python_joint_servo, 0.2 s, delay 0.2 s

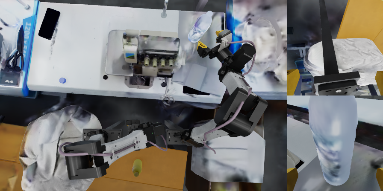R joints -26 115 59 28 -54 -22, 483 -309 424, 83 49 -26, 51 -86 -2, 94. L joints -78 92 45 -65 8 10, 10 70 330, -20 34 -92, -98 -9 18, 93. Camera 161 -9 1166, 7 1 -100, 0 -100 -1
right.servo_j([-0.459, 2.002, 1.034, 0.492, -0.941, -0.381])
right.gripper.move(0.094)
left.servo_j([-1.368, 1.608, 0.780, -1.133, 0.134, 0.182])
left.gripper.move(0.093)

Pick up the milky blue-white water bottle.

left.servo_j([-1.071, 1.505, 0.879, -1.257, 0.030, 0.244])
left.gripper.move(0.094)
